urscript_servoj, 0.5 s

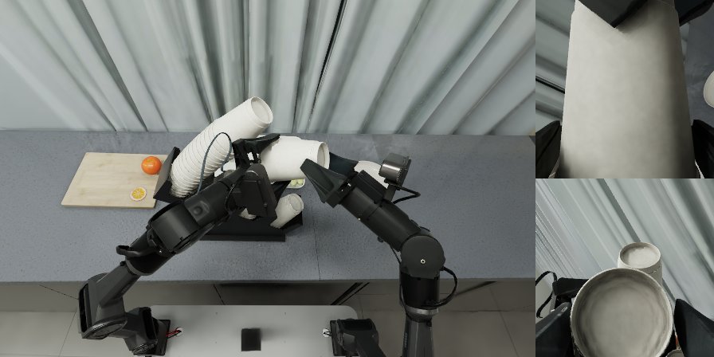R joints 2 62 -92 69 47 -15, 219 -121 496, 67 73 14, 68 -53 -51, 65. L joints -66 90 -124 28 48 38, 242 -56 465, 70 -70 -12, -43 -28 -86, 84. Camera -82 -27 883, 56 -2 -83, 1 -100 3
servoj([0.0348, 1.0757, -1.6073, 1.2009, 0.8156, -0.2690]) # right
rq_move(98) # right
servoj([-1.1534, 1.5637, -2.1600, 0.4824, 0.8372, 0.6640]) # left
rq_move(53) # left

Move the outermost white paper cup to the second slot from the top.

servoj([0.0435, 1.0735, -1.6172, 1.1698, 0.7938, -0.2573]) # right
rq_move(107) # right
servoj([-1.1525, 1.5596, -2.1517, 0.4822, 0.8287, 0.6609]) # left
rq_move(68) # left
